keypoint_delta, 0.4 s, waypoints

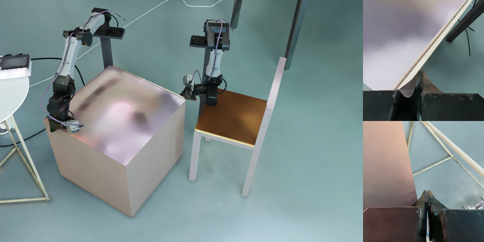R -546 1359 1192, -23 91 -34, -52 -41 -75, 0. L 43 1366 1450, -95 31 5, -5 -30 95, 0. Camera 1802, 3 73 68, 100 -4 0

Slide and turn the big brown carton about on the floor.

R504507561489504535484507537 L506486462501504488502500487
